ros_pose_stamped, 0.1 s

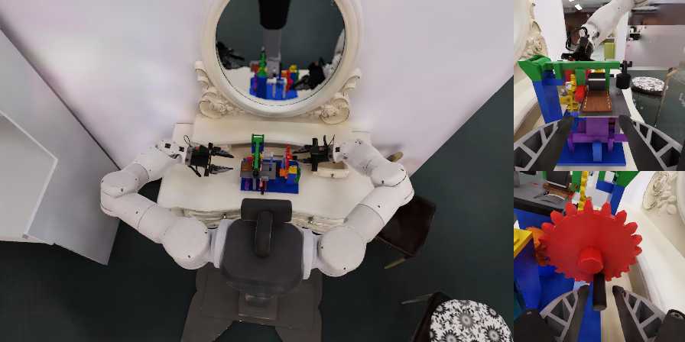R 491 -132 88, 13 87 -47, 97 0 25, 29. L 407 152 154, 0 -97 -26, -100 0 -1, 51. Camera -199 12 1242, 47 2 -88, 6 -100 1
right_pose: {position: {x: 0.4909, y: -0.1322, z: 0.0878}, orientation: {x: -0.562, y: -0.650, z: -0.432, w: 0.275}}
right_gripper: {position: 0.0292}
left_pose: {position: {x: 0.4066, y: 0.1515, z: 0.1542}, orientation: {x: 0.558, y: -0.565, z: 0.433, w: 0.427}}
left_gripper: {position: 0.0514}

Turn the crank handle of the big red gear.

right_pose: {position: {x: 0.4905, y: -0.1349, z: 0.0881}, orientation: {x: -0.562, y: -0.650, z: -0.432, w: 0.275}}
right_gripper: {position: 0.0236}
left_pose: {position: {x: 0.4065, y: 0.1514, z: 0.1542}, orientation: {x: 0.558, y: -0.565, z: 0.433, w: 0.427}}
left_gripper: {position: 0.0509}
